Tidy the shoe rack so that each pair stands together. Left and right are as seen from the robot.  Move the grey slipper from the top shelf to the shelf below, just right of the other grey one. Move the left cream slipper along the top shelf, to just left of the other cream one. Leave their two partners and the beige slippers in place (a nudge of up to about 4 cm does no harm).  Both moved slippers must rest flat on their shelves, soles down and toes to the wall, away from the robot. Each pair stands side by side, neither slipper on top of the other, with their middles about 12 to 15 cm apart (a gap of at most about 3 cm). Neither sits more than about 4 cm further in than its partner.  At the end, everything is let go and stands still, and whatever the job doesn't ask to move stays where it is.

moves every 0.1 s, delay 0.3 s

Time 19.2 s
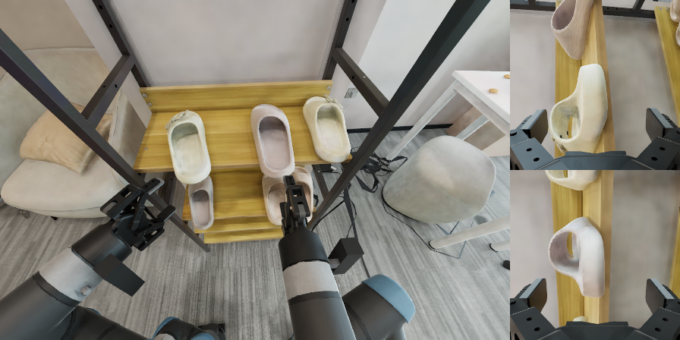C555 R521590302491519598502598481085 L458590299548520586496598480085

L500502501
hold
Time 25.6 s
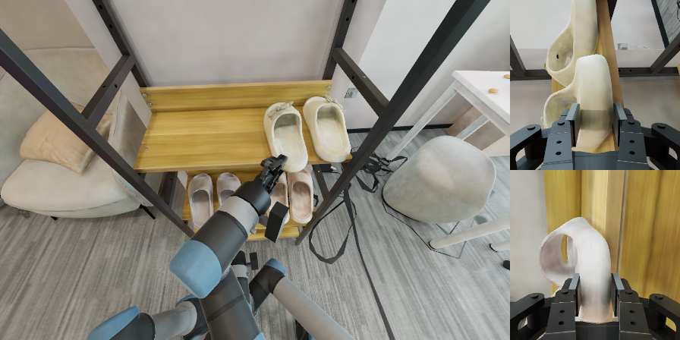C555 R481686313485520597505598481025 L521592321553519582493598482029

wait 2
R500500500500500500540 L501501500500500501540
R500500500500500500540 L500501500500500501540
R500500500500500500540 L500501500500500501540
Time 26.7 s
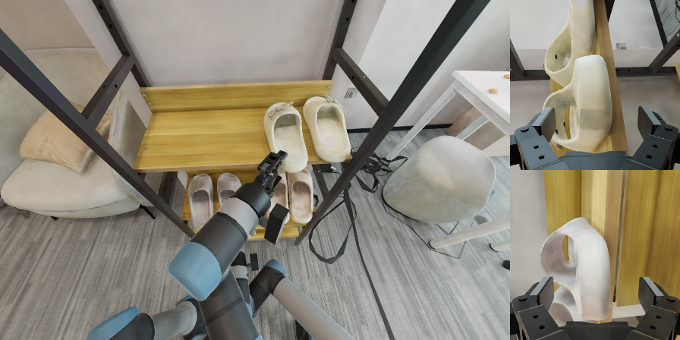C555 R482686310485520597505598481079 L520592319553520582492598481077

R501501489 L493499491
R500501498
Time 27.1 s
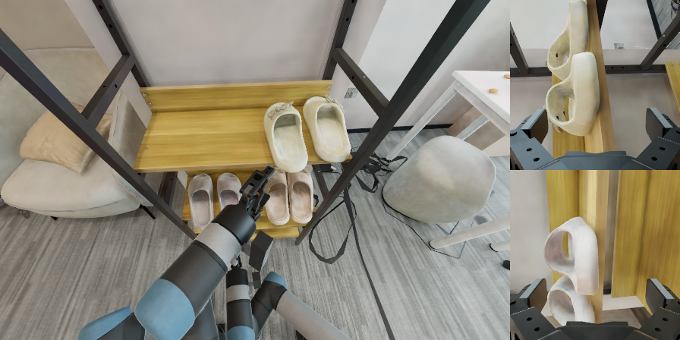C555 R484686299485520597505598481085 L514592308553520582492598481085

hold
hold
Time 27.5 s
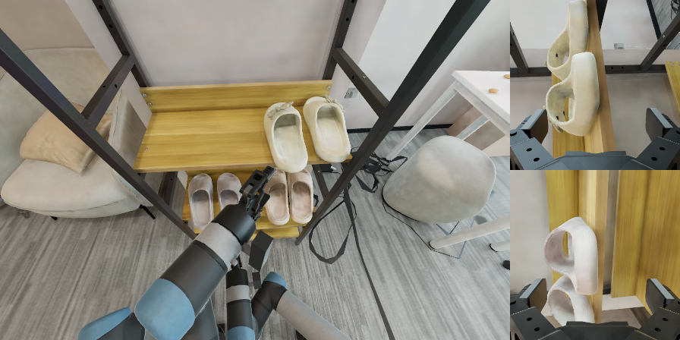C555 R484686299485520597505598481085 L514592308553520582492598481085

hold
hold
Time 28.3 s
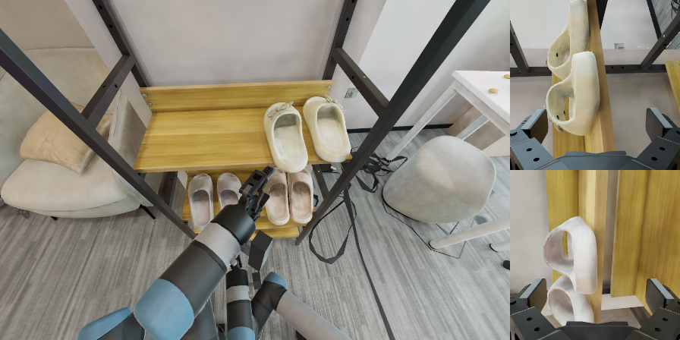C555 R484686298485520597505598481085 L513592308553520582492598481085

done
